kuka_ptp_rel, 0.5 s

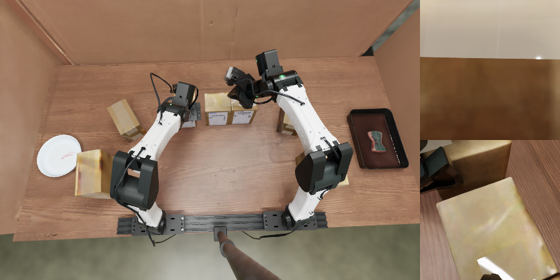R joints 14 112 103 -54 -37 -46, 435 -37 218, 25 65 -71, 93 -36 -1, 0. L joints -18 106 77 -34 -10 -17, 433 140 108, 48 1 -88, 2 -100 0, 82. Camera 34 43 908, 32 0 -95, -3 -100 -1

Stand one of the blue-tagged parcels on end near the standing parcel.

R: PTP_REL {A1 0.82, A2 0.76, A3 -0.60, A4 1.79, A5 0.41, A6 0.89}
L: PTP_REL {A1 -0.12, A2 0.39, A3 0.85, A4 0.42, A5 -0.17, A6 0.10}
L: GRIP(67.2)
